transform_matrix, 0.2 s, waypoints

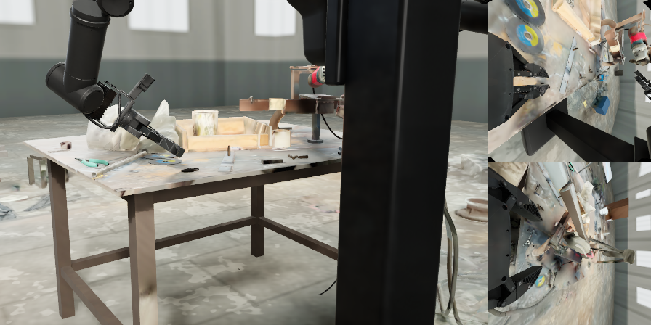R 274 -320 243, 79 24 -56, 30 -95 1, 108. L 273 311 55, -10 -81 -58, -99 13 -1, 19. Camera -980 663 277, 90 -39 -19, -40 -92 0
right matrix: 0.529 0.298 0.795 0.274 0.170 -0.955 0.245 -0.320 0.832 0.006 -0.555 0.243; gripper: 0.108
left matrix: -0.080 -0.992 -0.097 0.273 -0.573 0.125 -0.810 0.311 0.816 -0.009 -0.578 0.055; gripper: 0.019

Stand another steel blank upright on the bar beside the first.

left matrix: -0.086 -0.989 -0.117 0.261 -0.585 0.145 -0.798 0.325 0.806 0.000 -0.591 0.050
